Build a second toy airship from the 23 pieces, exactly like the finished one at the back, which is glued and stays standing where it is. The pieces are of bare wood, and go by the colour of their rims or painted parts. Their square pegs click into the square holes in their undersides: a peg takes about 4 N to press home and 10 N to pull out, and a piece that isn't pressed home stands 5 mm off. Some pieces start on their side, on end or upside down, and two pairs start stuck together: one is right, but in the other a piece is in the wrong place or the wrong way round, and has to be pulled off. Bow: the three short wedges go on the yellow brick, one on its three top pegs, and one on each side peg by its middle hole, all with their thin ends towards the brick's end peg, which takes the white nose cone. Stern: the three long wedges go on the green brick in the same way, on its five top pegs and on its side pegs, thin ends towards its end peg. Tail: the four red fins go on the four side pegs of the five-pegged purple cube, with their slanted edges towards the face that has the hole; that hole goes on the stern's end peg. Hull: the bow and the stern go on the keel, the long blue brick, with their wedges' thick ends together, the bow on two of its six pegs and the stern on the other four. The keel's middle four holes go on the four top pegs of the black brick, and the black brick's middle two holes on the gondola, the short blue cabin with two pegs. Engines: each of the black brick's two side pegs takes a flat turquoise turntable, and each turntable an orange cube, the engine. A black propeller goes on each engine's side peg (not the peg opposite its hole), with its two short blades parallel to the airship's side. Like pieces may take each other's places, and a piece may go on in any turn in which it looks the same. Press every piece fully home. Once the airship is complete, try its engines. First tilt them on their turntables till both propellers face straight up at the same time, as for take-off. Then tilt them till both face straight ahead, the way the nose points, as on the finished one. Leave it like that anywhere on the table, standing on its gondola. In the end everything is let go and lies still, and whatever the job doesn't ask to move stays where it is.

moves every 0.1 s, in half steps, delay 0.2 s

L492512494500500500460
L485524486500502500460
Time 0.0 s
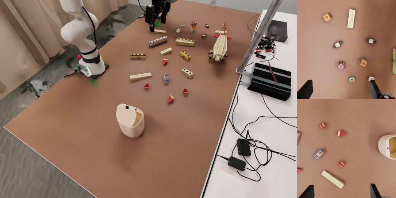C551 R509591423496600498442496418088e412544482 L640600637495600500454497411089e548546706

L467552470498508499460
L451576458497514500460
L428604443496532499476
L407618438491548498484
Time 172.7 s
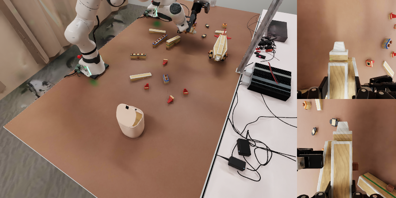C551 R568670571533571562467570437032e454568493 L582669572466571438467429438045e545552686

R514492491 L486514502
R513492492 L489512502
R509492494 L493508502
R507494498 L497504500
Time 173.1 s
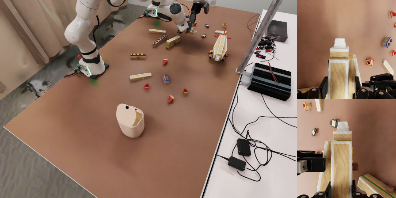C551 R569670570534571562467570437032e454568493 L580670572465570439467429438045e545552686

R503496500
hold
L507488510
L513476522
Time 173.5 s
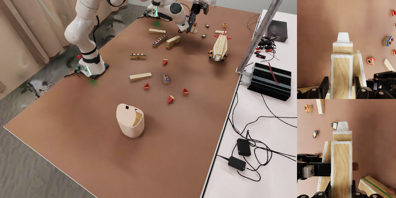C551 R570669570535571562467571437032e454568493 L580671572464571439467429438045e546552685

L528450546
L543424570
L582426594512502491505
L615438614524504485505
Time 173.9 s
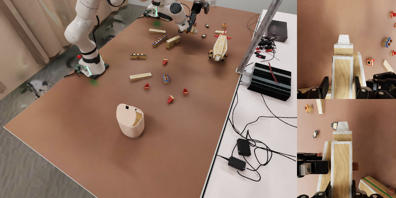C551 R570669570535571562467571437032e454568493 L582669573465570438467429438045e546552687

L642466611534504481505
L654490601540504477500
L665514584542504477500
L672528571544504475500
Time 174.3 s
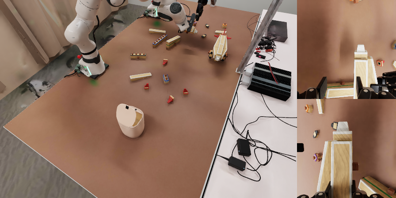C551 R570669570535571562467571437032e454568493 L599662588470578446460438432050e546549694

L678546563545504476500
L684558558546504475500
L686568555548502473500
L688572556548502473500
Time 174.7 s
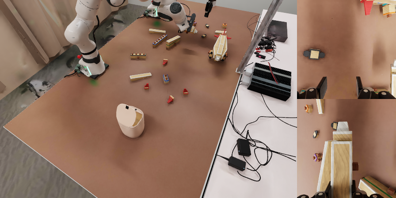C551 R570669570535571561467571437032e454568493 L622665601480591463451458424050e551552692

L683580552549504474500
L680586553550504473500
L652594541541502478500
L623598530533500482500
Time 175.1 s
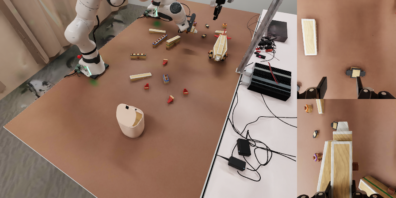C551 R570669570535571561467571437032e454568493 L646676610491598483445481419050e561561682

L581584518524498488500
L556566512517498490500
L541538508512498491500
L535518506509498492500
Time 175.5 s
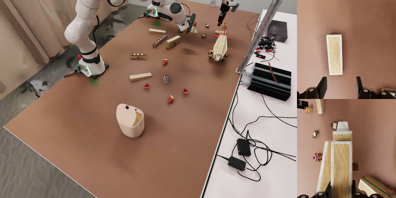C551 R570669570535571561467571437032e454568493 L659691614496600496443494418050e569573674

L532504507507498490500
L531496506506496492500
L530494507506496492500
L530496507506496492500
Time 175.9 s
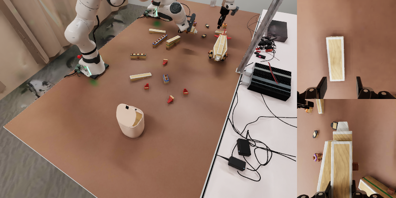C551 R570669570535571561467571437032e454568493 L660695614496600497442496418050e570577672

L527496508506496492500
L527496508506498492500
L524498505505498494500
L518500503504498495500
L510502500
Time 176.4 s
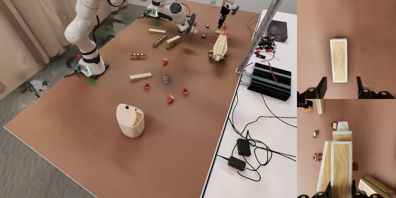C551 R570669570535571561467571437032e454568493 L662695615498600499443498418050e571577672

L504504501
hold
hold
hold
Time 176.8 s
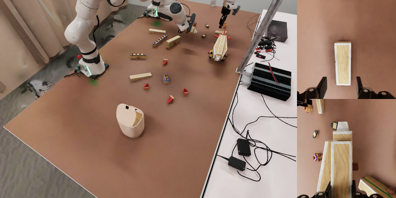C551 R570669570535571561467571437032e454568493 L664695615500600500444500417050e571578671

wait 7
L502506497
L508514493
L512522491
L517532488
L517538488
L514540488
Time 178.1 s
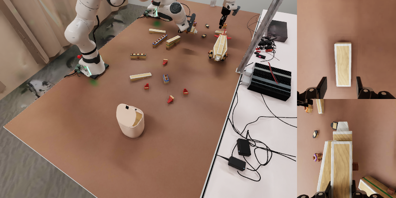C551 R570669570535571561467571437032e454568493 L665696615500600500444500417050e572579671

L511546488
L507552488
L506552489
L503552490
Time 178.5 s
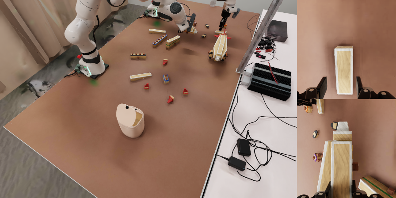C551 R570669570535571561467571437032e454568493 L666701615501600501443501418050e573583669

L503542490
L503534490
L503522490
L501512488
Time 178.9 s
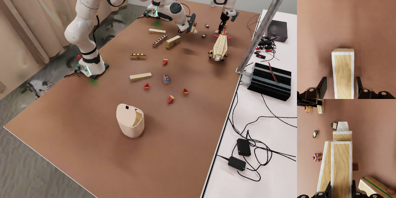C551 R570669570535571561467571437032e454568493 L666708615501600502443502418050e575586668

L501508488
L501506488
L500506490
L500508490
L500508490
L499506492
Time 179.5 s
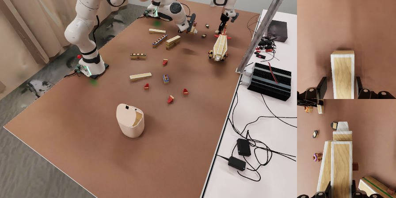C551 R570669570535571561467571437032e454568493 L667709614501600502443502418050e575587668

L498504493
L498502496
hold
hold
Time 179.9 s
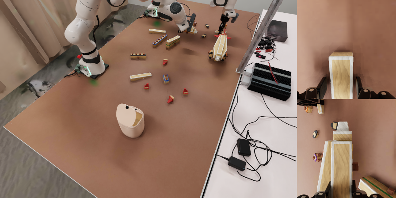C551 R570669570535571561467571437032e454568493 L667710614500600500444500417050e576588668

hold
hold
R500500497495494496490 L499498502500502500460
R500500497490490490490 L499498502500502500460
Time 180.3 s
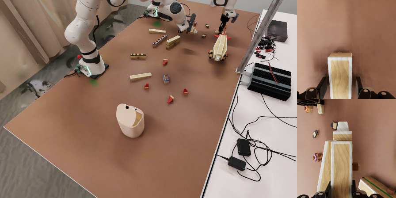C551 R570669570535571561467571437032e454568493 L667710613500600500444500417050e576588668

R500498497478478479490 L499498502500502500460
R500498497468468469490 L499498502500502500468
R500496497455456456490 L499498502500502500468
R498498496448450449490 L499498502500500500468
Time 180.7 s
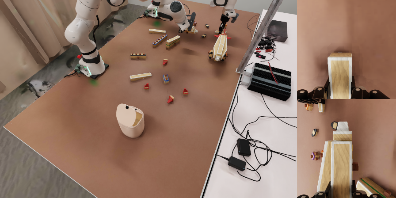C551 R570669569535573559475568431032e453568494 L667710613500600500444500417032e576588668

R496498495444444448490 L499484502
R496498495440440450490 L499470502
R497498490438436453490 L496432499
R500498490436436455490 L492400501500502503490
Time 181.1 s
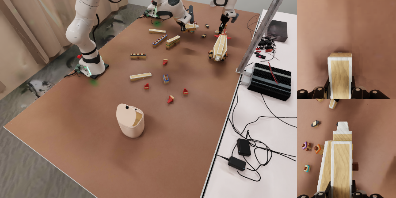C551 R570669569539578548508549413032e451566498 L667710613500600500443500418032e576587668

R499498492437434458490 L452374491488514519490
R499500492436432459490 L415362486479528534490
R498502493434430465490 L379372474465540546490
R498502493434430468490 L357386470456546552490
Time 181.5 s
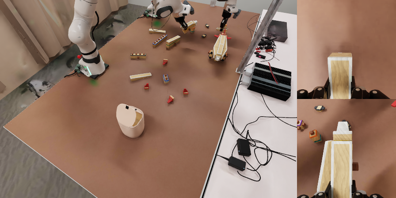C551 R570668568543583535545514412032e448563504 L665698610497600496440495420032e575583671

R498502493433430472490 L342406467448548553490
R496504495431428478490 L331420466444546551490
R498504493430428483490 L324428461441544548490
R499502494428428486490 L320432460440542547490
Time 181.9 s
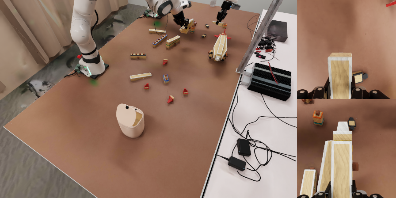C551 R570668567548585521571476434032e445562510 L647681603468592476429460442032e575574680

R505500496428428489490 L318436459435540544490
R508500499428426493490 L320440460432538541490
R510502500428426496490 L321452458431532538490
R513502500426428499490 L324460458432526537490
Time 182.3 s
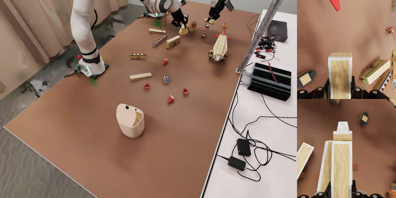C551 R568667566550586508585453475032e443562514 L622671593441569458433429478032e576571685

R514504501432434501490 L346482459452518527490
R516506505438440503490 L368500463471512518490
R517510508448448506490 L402510471487506510490
R520514507455456506490 L430514477496502505490
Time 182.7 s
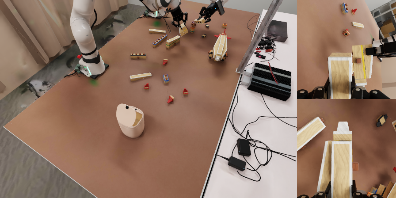C551 R568666564551586494585451521032e442562516 L599666584425542448445417513032e577571687

R524516511465466506490 L454516488
R526516515474472505490 L465516494
R530516520482480504490 L476512499
R530516523488486503490 L480510503
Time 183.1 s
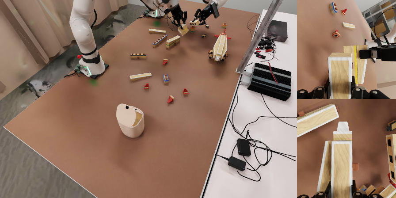C551 R568664564551585486579460546032e442562517 L589667580423536448448416518032e577571686

R529516522492490504490 L483508502
R528516523492492504490 L485508504
R523518520494492505490 L485508504
R518520519495492504490 L485506504
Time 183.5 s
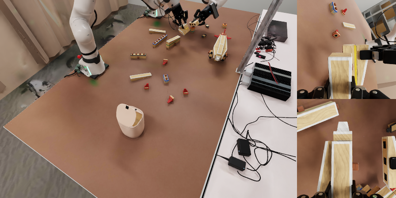C551 R570664564552584485577461550032e443563518 L588668580423536448448416518032e576571686

R514522518495492504490 L485506504
R512522517495492504490 L488502503
R512522517495492504490 L493498502
R512522517495492504490 L498494503
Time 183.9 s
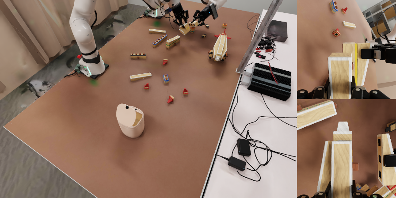C551 R571663565552584485577462550032e444564519 L587669580423537448449416517032e576571686

R512520514496494505490 L500492503
R512514511 L500494503
R508506506 L500496503
hold
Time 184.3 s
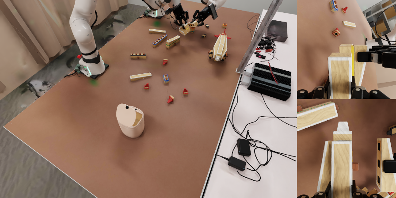C551 R572666566551584485576464554032e445566520 L586669580423537448448416517032e576570685

hold
R495496496
R492498497
R492500497
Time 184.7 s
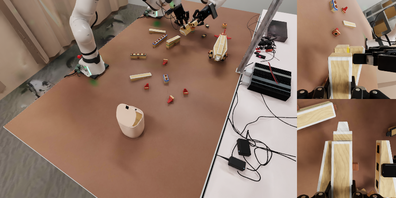C551 R574666567551584484576464554032e447567520 L586668580423537448448416517032e575570686

R492498497
R494498498
R493498500
R494498498
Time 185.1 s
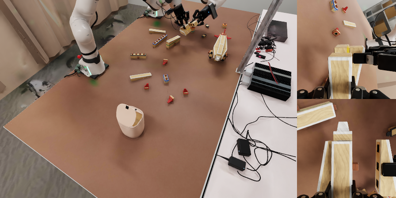C551 R574666567551585485576464554032e447567520 L586668580423537448448416516032e575570686

R494498498
R494498498
R494498498
R492498497
R492500497
R494502498
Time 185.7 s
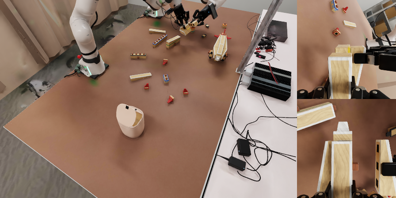C551 R573666567551585485576464554032e447567520 L586669580423538448448416516032e575570686

R497502498
hold
hold
hold
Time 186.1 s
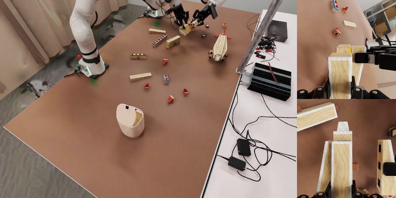C551 R572666567550585485576465554032e446567520 L586669580423538448448416516032e575570686

hold
L495500496500498503490
L489502492505496504490
L481508488505498504490
L474512485
L470516483
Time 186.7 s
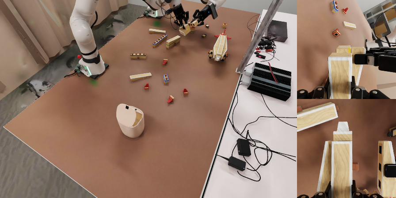C551 R572666567550585485576465554032e446567520 L586668580423537448449415515032e575570686

L470518483
L475516484
L478516486
L481514488
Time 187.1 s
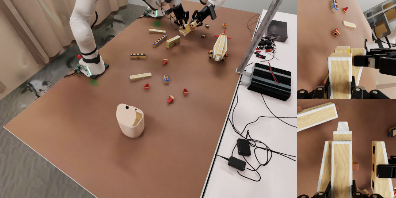C551 R572666567550585485576465554032e446567520 L583669578423537448450415514032e575570685

L483512490
L484512491
L484510491
L486510492
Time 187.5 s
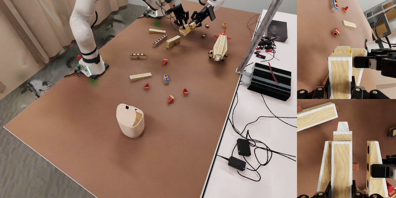C551 R572666567550585485576465554032e446567520 L582670577423537448450415514032e574570684

L486510492
L488510493
L488510493
L489510492
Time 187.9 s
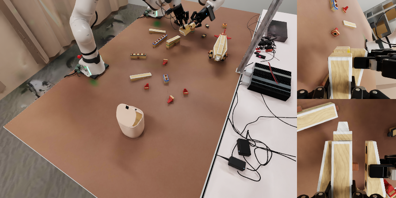C551 R572666567550585485576465554032e446567520 L581670576423537448450415514032e574570684

L487510490
L488510493
L491508496
L495504496
L497502498
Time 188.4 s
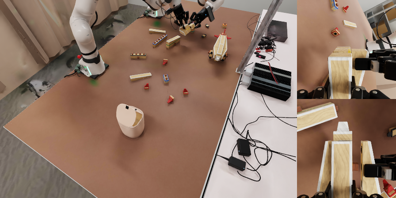C551 R573666567550585485576464554032e446567520 L580671575423537448450415514032e574570683

L497502498
L497502498
L497502498
L497502498
L497504498
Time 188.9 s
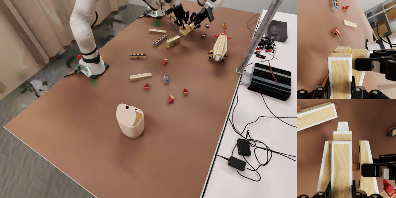C551 R573666567550585485576464554032e446567520 L579671575423537448450415514032e574570683

L496504499
L494504498
L494504495
L495502496
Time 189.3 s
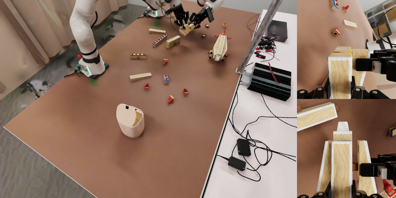C551 R573666567550585485576464554032e446567520 L579672575423537448450415513032e574570683

L497502498
hold
hold
hold
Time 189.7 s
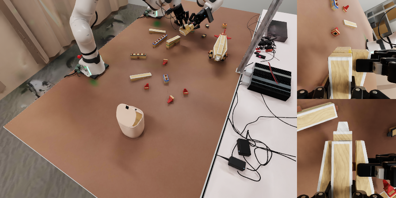C551 R573666567550585485576464554032e446567520 L578672574423537448450415513032e574571683

L491504496499500502490
L483510490
L473516482496502505490
L466520479495504506490
R502496504 L459524474494506508490
R504494505 L456524472494506508490
R505490506 L453524470494508508490
